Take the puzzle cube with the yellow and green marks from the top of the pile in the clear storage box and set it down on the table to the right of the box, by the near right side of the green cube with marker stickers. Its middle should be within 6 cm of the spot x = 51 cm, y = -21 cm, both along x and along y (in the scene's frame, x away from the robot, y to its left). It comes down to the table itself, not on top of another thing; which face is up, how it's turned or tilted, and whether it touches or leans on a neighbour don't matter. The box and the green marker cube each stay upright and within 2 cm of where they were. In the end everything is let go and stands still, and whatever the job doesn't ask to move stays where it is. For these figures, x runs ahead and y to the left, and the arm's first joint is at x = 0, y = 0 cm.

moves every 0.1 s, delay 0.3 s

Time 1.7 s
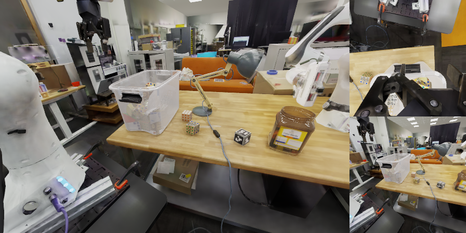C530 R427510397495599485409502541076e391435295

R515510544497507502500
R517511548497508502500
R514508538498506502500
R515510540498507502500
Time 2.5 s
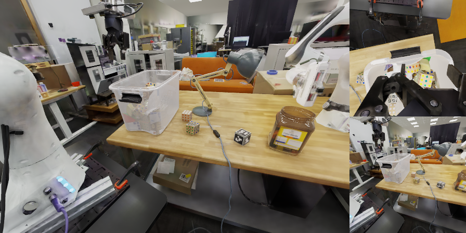C530 R435520417489598481414501550076e402431320

R516514543497507502500
R517515547497508502500
R514511539498506502500
R514516539498507502500
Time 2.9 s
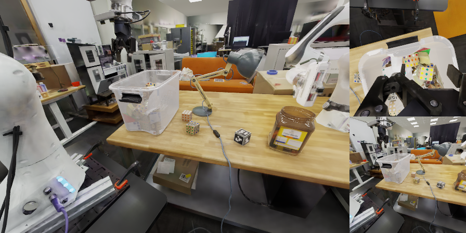C530 R439524427486597479416500555076e408433331

R514520539498507502500
R515524542497508502500
R512518534498507502500
R510524532498507502500
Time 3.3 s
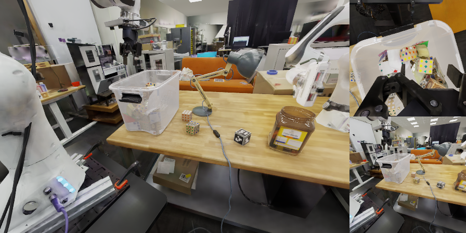C530 R442529436484596478419500559076e414436341

R508529530498507502500
R507534531498508502500
R504541527498508502500
R501545523498508502500
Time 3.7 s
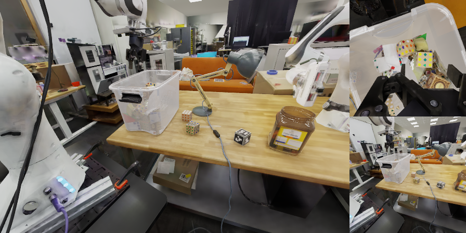C530 R445537444481595476423500563076e419440351

R498544518498507503500
R496532515499506502500
R495525511500505502500
R494519509501504501500
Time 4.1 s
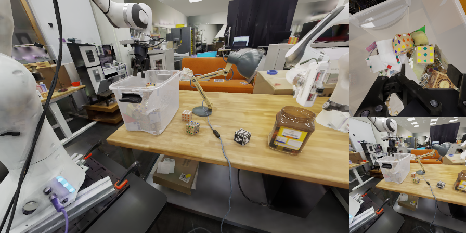C530 R446551448478594475426501568076e423445358

R494517506501503500500
R494516504
R493515502
R494512501
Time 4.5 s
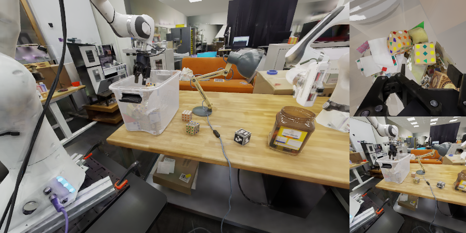C530 R445558449476594475428500569076e425448362

R495511501
R495509501
R495509501
R495509501
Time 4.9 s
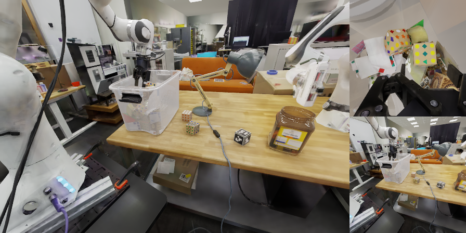C530 R444563449476594475428500569076e425449363

R496507501
R496504501
R497502502
R497501502
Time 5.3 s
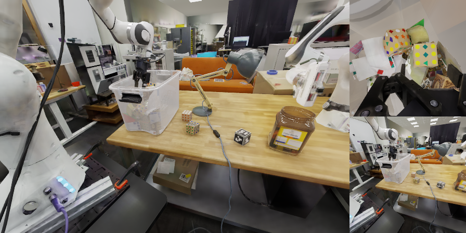C530 R444565449476594475428500569076e425449363

R497500503
R497500503
R497500502
R498500501
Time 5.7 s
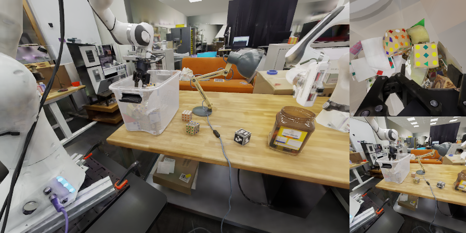C530 R444566449477594475428501569076e425449363

hold
hold
hold
hold
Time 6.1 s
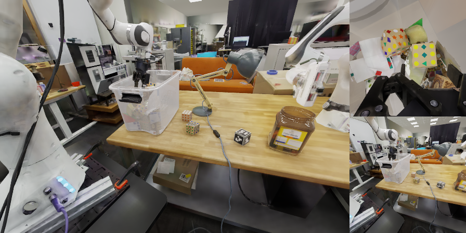C530 R443566449476594476429500571076e425449363

R499508499501499499500
R497517498503497498500
R496523496503496497500
R495525495503495496500
R496525494503495497500
R498524495502495497500
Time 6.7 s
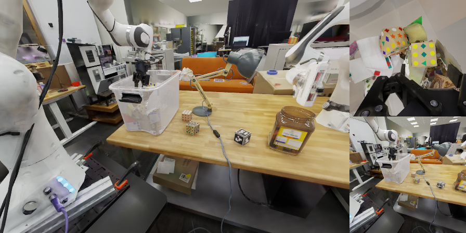C530 R442569450477595478429499571076e425449363

R500524494501495497500
R500525494501495498500
R501523495500496498500
R501521495500496499500
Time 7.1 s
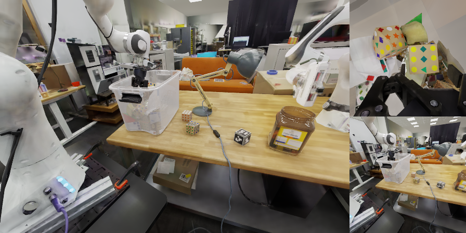C530 R440576448479596480428499570076e424449364

R502516497500496499500
R502512498500496499500
R503507499500496499460
R503504499500496499460
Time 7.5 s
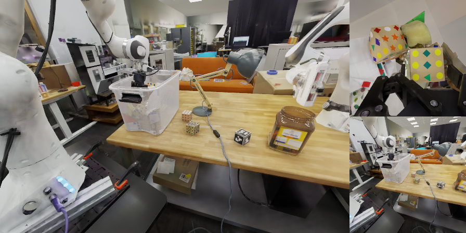C530 R439582447480596480428499570076e425450365

R504502500500496499460
R504502500500496499460
R504502500500496499460
R504502500500496499460
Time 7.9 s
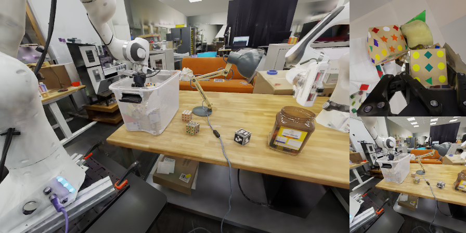C530 R439584447480596480428499570056e425451366

R504502500500496499460
R504502500
R504502500
R503502500
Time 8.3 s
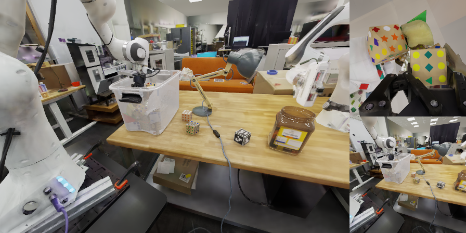C530 R439584447480596480427499568056e425451366

R503502500
R504494498
R505487497
R507473495
